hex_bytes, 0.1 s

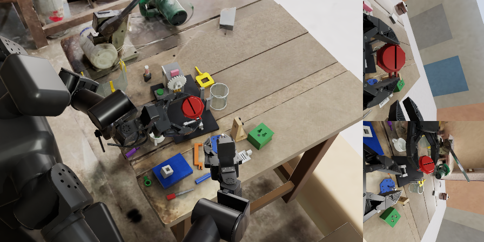R 119 1039 605, -5 43 90, 99 -6 9, 45. L 52 1011 710, 88 12 46, 41 30 -86, 87. Camera 1211, 0 84 55, 100 0 0

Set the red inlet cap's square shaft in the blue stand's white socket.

8687C18167EF7507D72CE8008008008008008008D9
